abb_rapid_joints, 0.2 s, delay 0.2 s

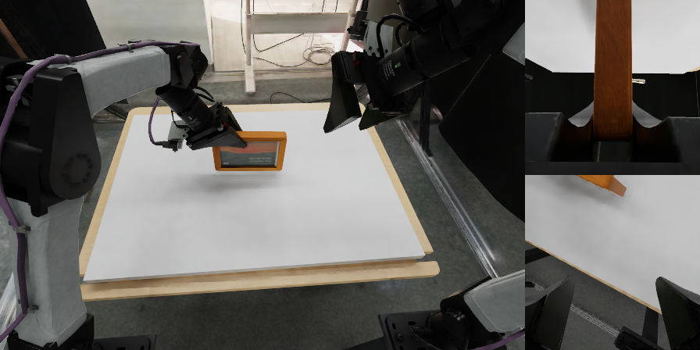R joints 19 88 92 -61 -16 7, 310 -148 256, 39 43 -81, 35 -88 -30, 86. L joints -20 125 106 -61 29 -111, 403 44 126, -3 -51 -86, 100 -4 -1, 21. Camera -42 44 574, 61 -8 -79, -8 -100 4
T_ROB_R: MoveAbsJ [19.4,87.9,91.7,-61.5,-16.3,7.2], vmax, fine, tool0;
T_ROB_R: g_MoveTo 86.2;
T_ROB_L: MoveAbsJ [-19.9,124.8,105.8,-61.1,29.4,-110.5], vmax, fine, tool0;
T_ROB_L: g_MoveTo 21.2;

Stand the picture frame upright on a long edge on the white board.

T_ROB_R: MoveAbsJ [19.5,88.0,92.1,-61.5,-16.5,7.4], vmax, fine, tool0;
T_ROB_R: g_MoveTo 86.7;
T_ROB_L: MoveAbsJ [-19.9,125.1,100.9,-55.0,29.4,-110.3], vmax, fine, tool0;
T_ROB_L: g_MoveTo 0.0;
